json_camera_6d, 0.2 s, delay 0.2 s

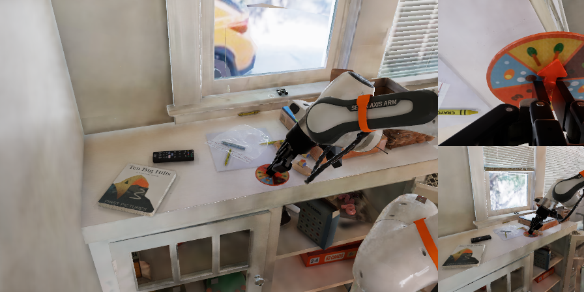R 148 67 1021, -49 64 59, -24 55 -80, 12. Camera 714, 0 -82 -57
{"arm": {"position": [0.148, 0.067, 1.021], "rotation": [0.837, 0.535, 0.113, -0.245, 0.552, -0.797], "gripper": 0.012}}

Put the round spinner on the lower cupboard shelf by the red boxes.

{"arm": {"position": [0.171, 0.057, 1.006], "rotation": [0.840, 0.542, -0.033, -0.365, 0.519, -0.773], "gripper": 0.000}}
